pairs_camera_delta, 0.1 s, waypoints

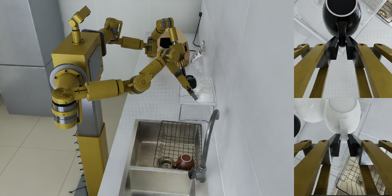R 289 -9 1624, 54 60 60, 28 54 -79, 16. L 249 -151 1838, 25 95 17, -84 30 -45, 16. Camera 1093, 0 -83 -56

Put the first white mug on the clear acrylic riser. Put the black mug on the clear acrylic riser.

R: position x=+2 y=-3 z=-2 rotation rx=-0.1 ry=+0.3 rz=+0.1 grip=-16 | L: rotation rx=+0.0 ry=+0.3 rz=-0.1 grip=-16
